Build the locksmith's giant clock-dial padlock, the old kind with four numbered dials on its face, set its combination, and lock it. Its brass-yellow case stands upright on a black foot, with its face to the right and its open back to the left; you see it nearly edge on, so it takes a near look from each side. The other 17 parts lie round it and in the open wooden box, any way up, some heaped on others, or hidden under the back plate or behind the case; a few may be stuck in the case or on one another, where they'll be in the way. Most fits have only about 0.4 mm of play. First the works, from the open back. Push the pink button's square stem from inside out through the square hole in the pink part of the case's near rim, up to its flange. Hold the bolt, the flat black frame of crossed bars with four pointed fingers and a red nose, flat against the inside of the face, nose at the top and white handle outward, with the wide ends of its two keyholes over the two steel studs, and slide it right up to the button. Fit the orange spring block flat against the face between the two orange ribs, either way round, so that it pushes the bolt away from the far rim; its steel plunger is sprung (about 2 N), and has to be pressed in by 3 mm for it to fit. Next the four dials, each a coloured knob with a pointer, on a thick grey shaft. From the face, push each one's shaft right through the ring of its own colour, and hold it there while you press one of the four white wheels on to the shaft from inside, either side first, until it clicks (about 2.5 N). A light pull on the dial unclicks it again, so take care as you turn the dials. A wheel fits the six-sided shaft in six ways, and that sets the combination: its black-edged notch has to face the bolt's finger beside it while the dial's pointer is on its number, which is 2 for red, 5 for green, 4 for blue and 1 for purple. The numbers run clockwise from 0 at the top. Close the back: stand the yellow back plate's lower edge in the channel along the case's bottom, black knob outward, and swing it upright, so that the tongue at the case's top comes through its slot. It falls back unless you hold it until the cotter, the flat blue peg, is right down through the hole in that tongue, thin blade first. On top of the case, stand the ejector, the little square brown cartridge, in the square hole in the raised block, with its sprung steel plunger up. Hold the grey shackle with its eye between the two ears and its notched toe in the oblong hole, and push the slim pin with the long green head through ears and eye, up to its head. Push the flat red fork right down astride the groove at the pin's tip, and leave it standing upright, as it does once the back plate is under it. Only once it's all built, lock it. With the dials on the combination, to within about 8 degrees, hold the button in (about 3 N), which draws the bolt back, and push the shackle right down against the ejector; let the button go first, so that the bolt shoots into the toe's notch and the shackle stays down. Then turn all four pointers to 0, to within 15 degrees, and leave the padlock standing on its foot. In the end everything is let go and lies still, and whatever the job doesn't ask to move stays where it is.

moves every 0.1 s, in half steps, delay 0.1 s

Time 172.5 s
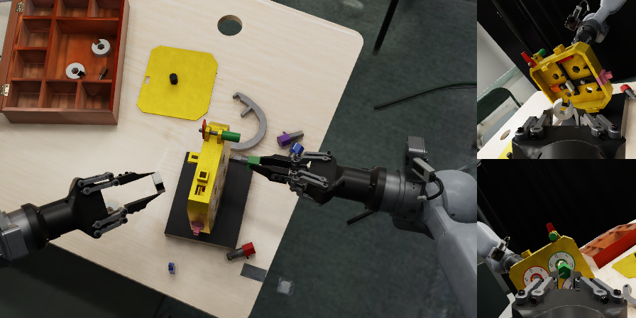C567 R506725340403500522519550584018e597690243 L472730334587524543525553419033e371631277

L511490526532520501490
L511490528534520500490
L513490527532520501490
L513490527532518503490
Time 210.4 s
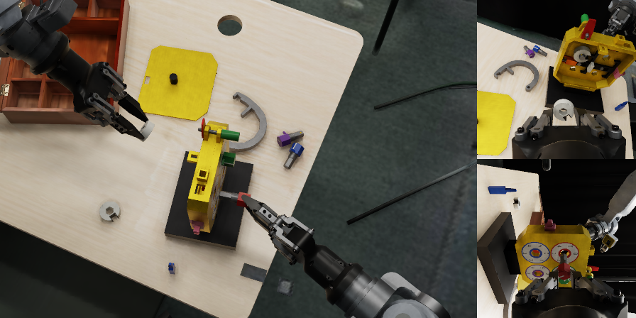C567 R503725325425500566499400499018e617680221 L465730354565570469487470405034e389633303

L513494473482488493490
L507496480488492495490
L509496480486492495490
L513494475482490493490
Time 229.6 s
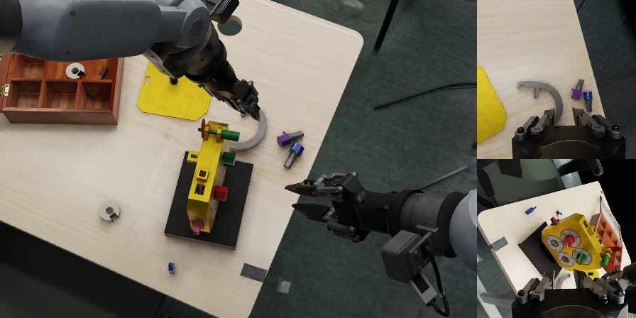C567 R520713322433564536465429562030e628650227 L507740366537593500577470444029e430607322

R506492502490502498500 L523504483503498512500
R508492504490500498500 L525504483503498512500e554476502
R510494504490500498500 L527504483504498510500e558476501
R508492504490502496500 L519506485505498512500
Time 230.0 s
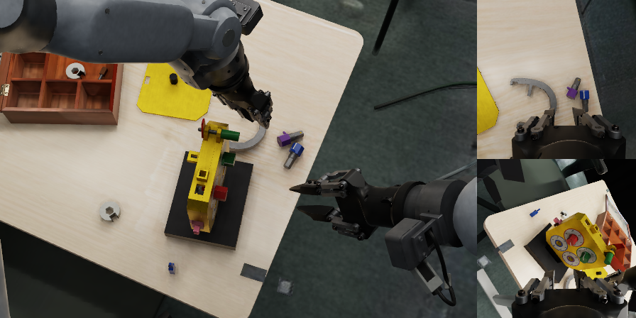C567 R521713321434568531465435567030e627649229 L512741363529596502580477445029e439604323

R506492504492502498500 L513506487502498510500
R502492504 L517504487502498510500
R504498504 L521506487502496510500
L527506483502498510500
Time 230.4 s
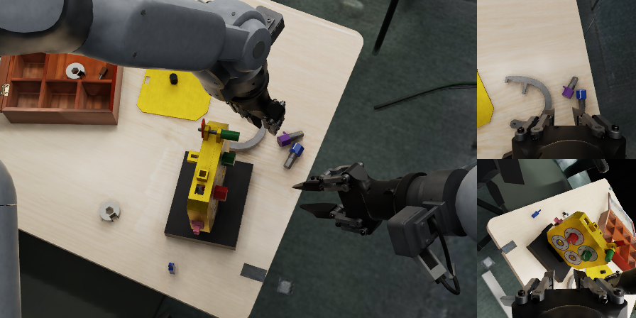C567 R522712322435570529465439571030e627648231 L515742360521598505583485447029e447602323

L523506485502498510500
L521506485502498510500e516516505
L519506487502498510500e506524508
L521506487502498506500
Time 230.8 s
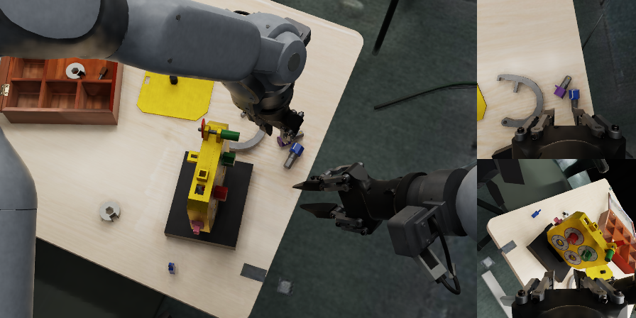C567 R522712322435570529465438570030e627648231 L519743357513599507585493448029e453602323

L516502493
L512506495502500504500
L510510496500498506500e496530510
L512510495e491536512
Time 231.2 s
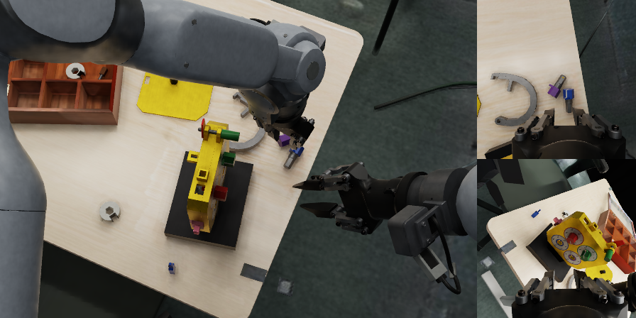C567 R522712322435570529465438570030e627648231 L521744355509599509586497448029e456605324

L514508495500498502500
L510506498
L512504497502498504500e494528508
L506506500e484534509
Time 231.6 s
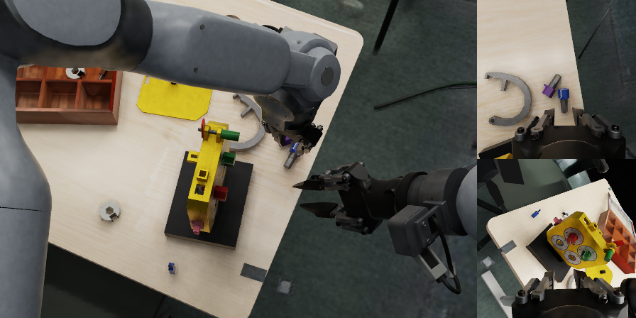C567 R522712322435570529465438570030e627648231 L523746354506599509586500449029e456609325

L510504496
L504506502
L500508506
L500510504e482532507
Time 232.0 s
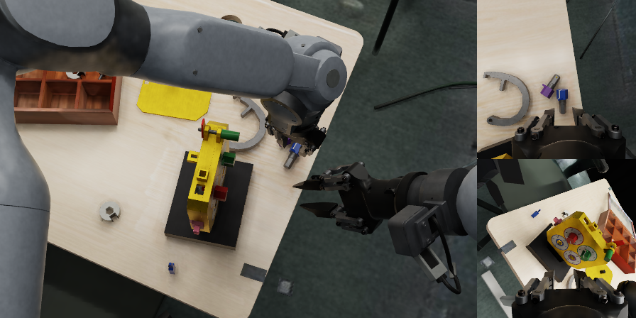C567 R522712322435570529465438570030e627648231 L524747354505599510586500450029e454613326

L502510502e478536507
L502512500
L502510502
L500510504
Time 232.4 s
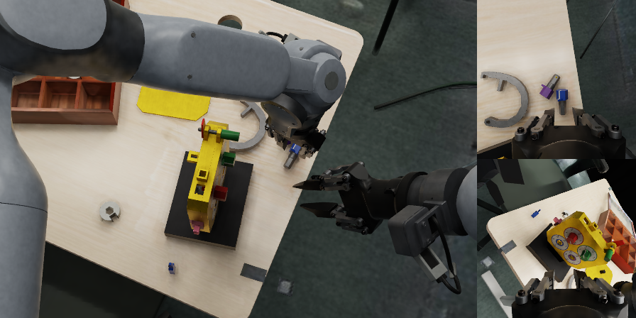C567 R522712322435570529465438570030e627648231 L524749354505599510586500450029e452618327

L502510504e490526504
L502508504e486528505
L502504502
hold
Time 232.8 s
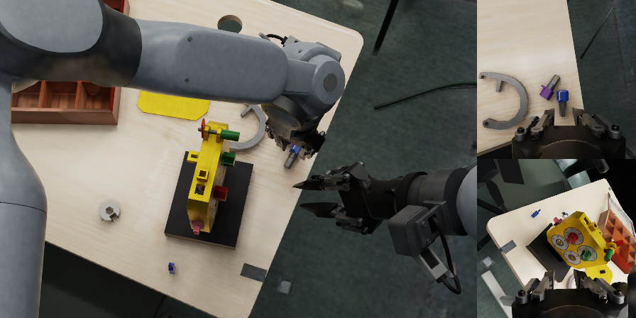C567 R522712322435570529465438570030e627648231 L524750354505599510586500450029e451622328

hold
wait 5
L500506502
L500512502
L500516500498500498500
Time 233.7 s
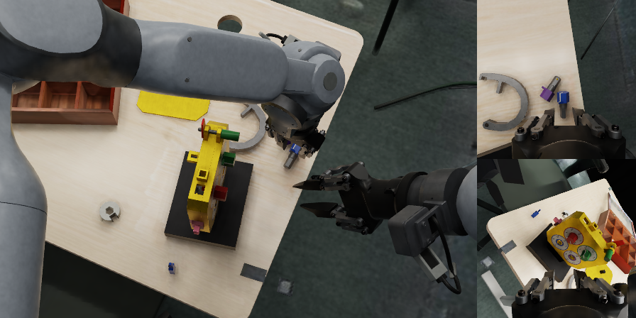C567 R522712322435570529465438570030e627648231 L524751355505599510587500450029e450623328

L502514500e486522503
L500512500500500498500e484524503
L502510500
L502508498498500498500
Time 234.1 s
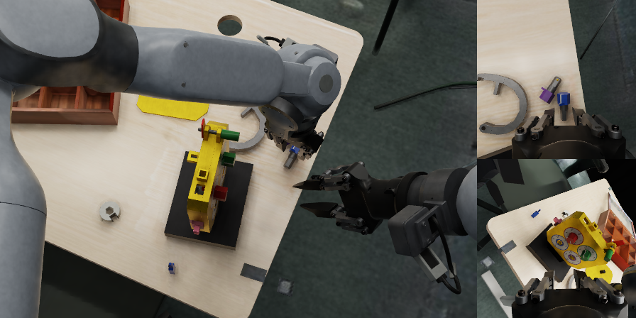C567 R522712322435570529465438570030e627648231 L524754355506599510586499450029e449626328

L504508498
L502508502
L502510500
L502510500
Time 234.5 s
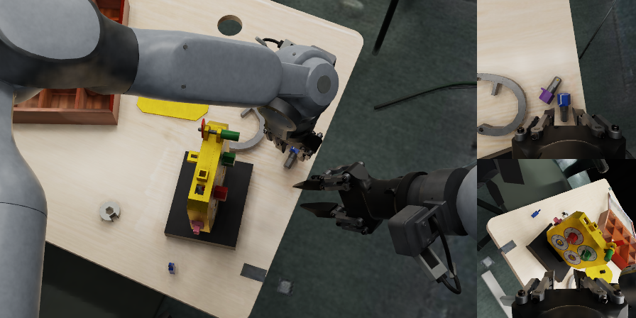C567 R522712322435570529465438570030e627648231 L524755355507599509587498450029e449628328

L502510498e494516500
L502510500e494518500
L502510498
L502510502
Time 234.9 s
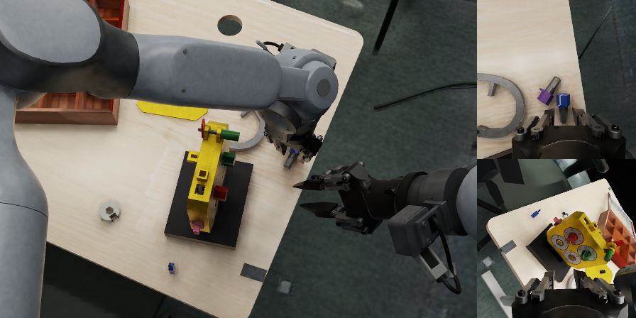C567 R522712322435570529465438570030e627648231 L525757355507599509586498450029e449630328

L502508502
L504504500
hold
L502500498500500498471
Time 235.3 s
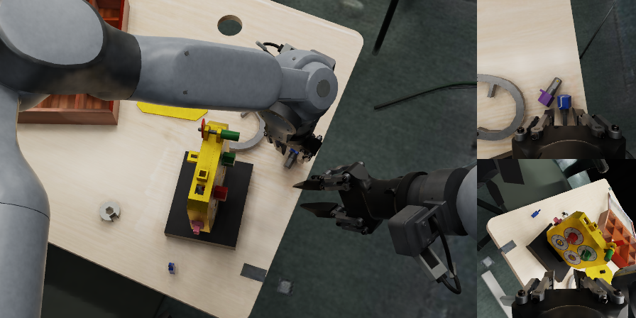C567 R522712322435570529465438570030e627648231 L525758356507599509587498450029e449631329

L502500498500500498471
L500500498500500500481
L502500496500500500486
L502500498500500500486
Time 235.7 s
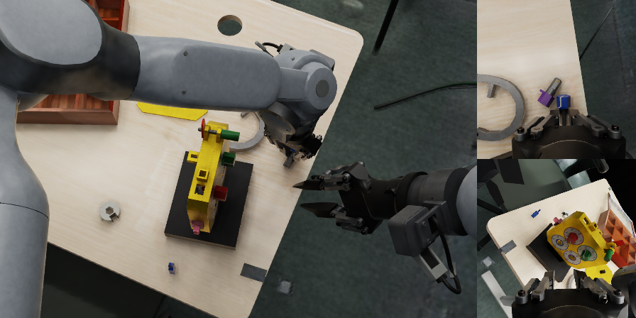C567 R522712322435570529465438570030e627648231 L525758356508599509587498450015e449631329

L500500498500500500486
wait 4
L500488498
L500476498
L502468502
L502466502
L502478500
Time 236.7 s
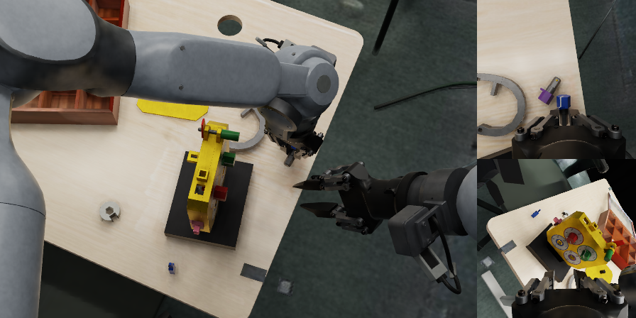C567 R522712322435570529465438570030e627648231 L525754355507599509587498450015e448629328

L502480502504504498490e484496499
L500474500506510498490e478494499
L502470498508512498490
L504468498508512498490
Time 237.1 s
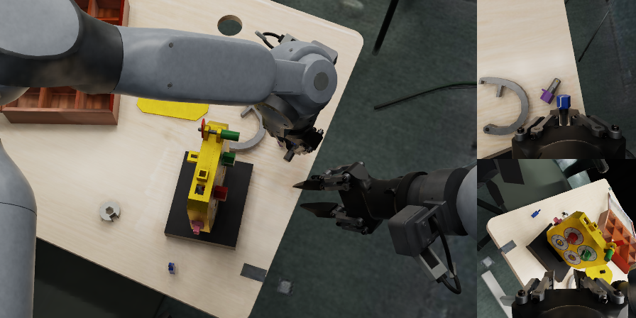C567 R522712322435570529465438570030e627648231 L525749355509599512584499445015e444626328

L504468500508512498490
L502472500506510498490
L502474498506510498490
L502472500508510498490
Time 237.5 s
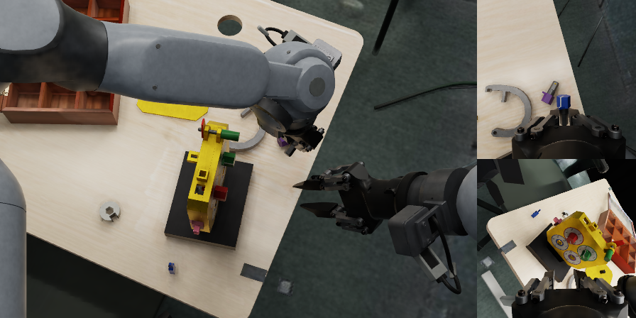C567 R522712322435570529465438570030e627648231 L525744356511598516580501440015e442623328

L502468498508512498490e494462494
L502468498508512498490e496456492
L500468502508512498490
L500476500506510498490
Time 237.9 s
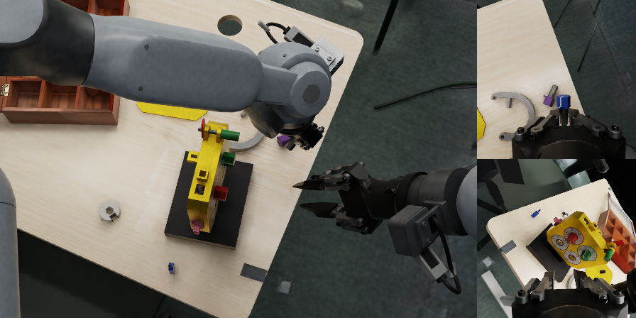C567 R522712322435570529465438570030e627648231 L526737356514597521574504433015e439616326

L498476500506508498490
L500472498508510498490e498460492
L502468498508512498490e502454490
L500468500508514500490
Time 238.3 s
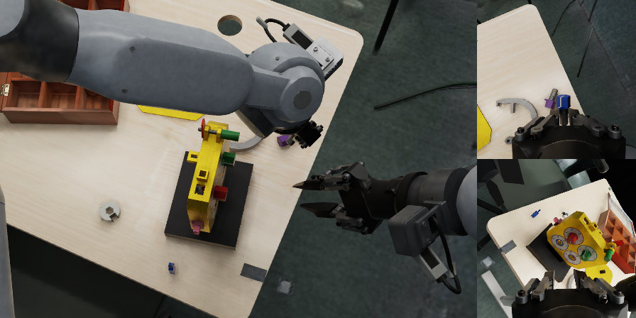C567 R522712322435570529465438570030e627648231 L525733356517595524571505429015e437612325

L498470500508512500490
L498476498506508498490
L500476498506510498490e499462488
L500474500508512498490e503456486
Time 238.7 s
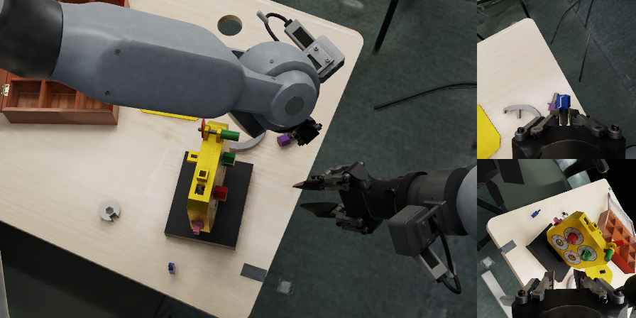C567 R522712322435570529465438570030e627648231 L526727356520594528565508424015e435607323

L498468502510512500490
L498470498508510500490
L500470498508512498490
L500476498506510498490e497464484
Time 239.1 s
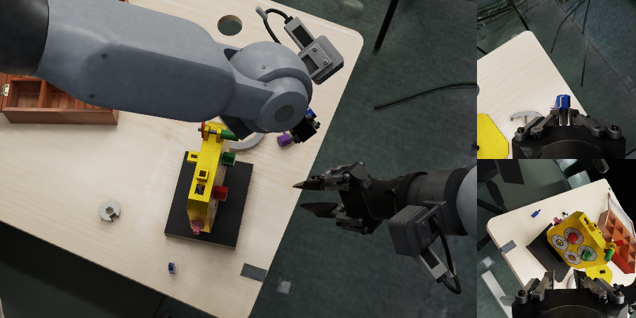C567 R522712322435570529465438570030e627648231 L526721356524592532559513420015e435600321

L496476498504508498490e503460482
L496470502508510500490
L496470502510512500490
L498470498508512498490
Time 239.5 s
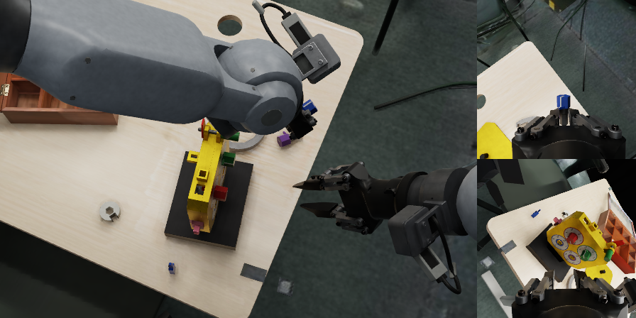C567 R522712322435570529465438570030e627648231 L525715356528589535552517416014e433594318

L498470498506512498490e489466480
L498476498506508498490e501464480
L494476500508508500490
L492474498508512500490
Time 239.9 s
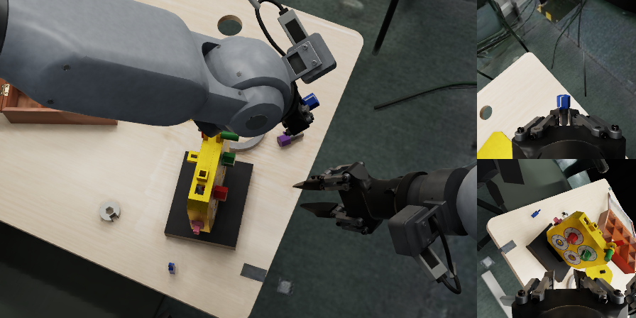C567 R522712322435570529465438570030e627648231 L525710356532587537546520414014e430589314

L492470498508512498490
L492470498506510498490e485470477
L492472496506512498490e489466474
L494476500508510500490
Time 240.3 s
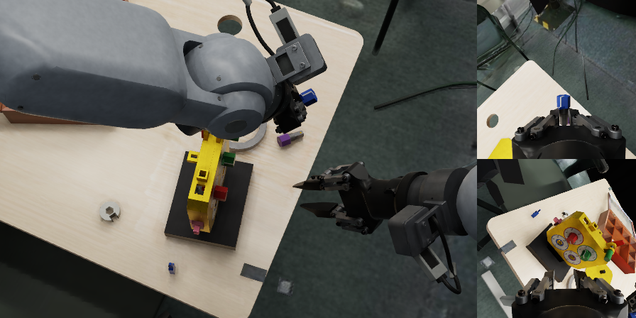C567 R522712322435570529465438570030e627648231 L524705356536585538540523411014e427586311

L488480499506508500490
L488476499508510498490
L484472499508510498490
L486474495506512498490e477478473
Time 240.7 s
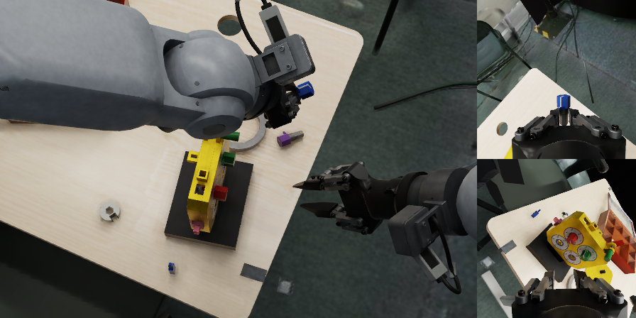C567 R522712322435570529465438570030e627648231 L522700356539582541534528410014e423582308

L486474497508512498490e479476471
L486482501506506500490
L484486497504506498490
L480484497508510498490
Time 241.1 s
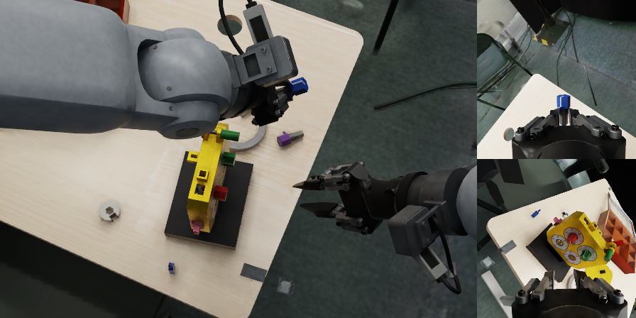C567 R522712322435570529465438570030e627648231 L520696355543580542528532409014e418580303

L474484495508512498490
L476484493506512498490
L482488497504506498490
L480492497506506498490
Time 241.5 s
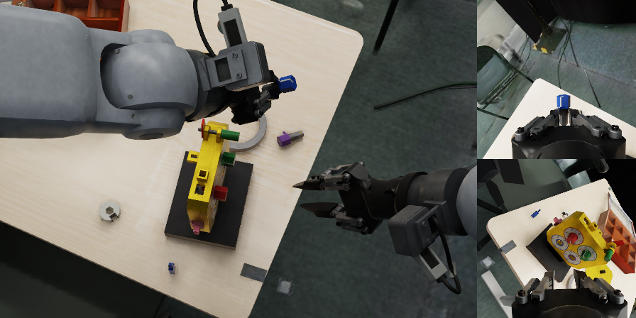C567 R522712322435570529465438570030e627648231 L515693355548577542521536409014e410580299

L476494495508510498490
L470496493506512498490
L470496493506512500490
L470494495508510500490
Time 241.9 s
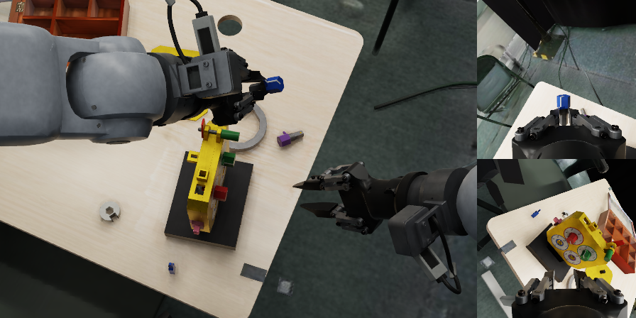C567 R522712322435570529465438570030e627648231 L511691354552574542515541410014e403582295

L480496497504506498490
L482500495504504498490
L480498497506506498490
L478498495504508498490
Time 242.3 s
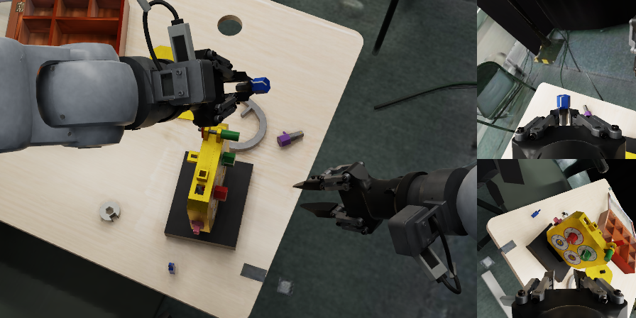C567 R522712322435570529465438570030e627648231 L507690353555572543510545411014e397583290

L480498497504508500490
L482498499504506500490
L484498497504504498490e471520483
L486500499504504498490e469524485
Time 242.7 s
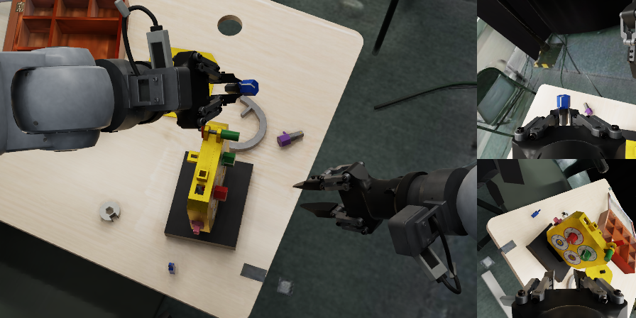C567 R522712322435570529465438570030e627648231 L503690353558570542506548412014e393585287

L488500497502504500490
L488498499502504500490
L492498498e479520489
L492500498502502500490e476526491
